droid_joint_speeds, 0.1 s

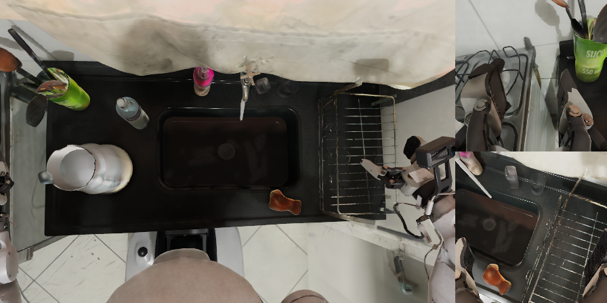R joints 24 26 12 -117 14 -18 62, 361 -447 533, 76 31 -57, 37 -93 -1, 121. L joints 132 -71 -128 -135 62 -4 -11, 346 462 398, 98 17 -12, 13 -96 -23, 52. Camera 306 -8 1079, 8 -14 -99, -1 -99 14

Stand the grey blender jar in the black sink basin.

[0.00, 0.00, 0.00, 0.00, 0.00, 0.00, 0.00, 0.00, 0.26, -0.38, 0.21, 0.19, 0.39, -0.06, 0.88, 0.64]
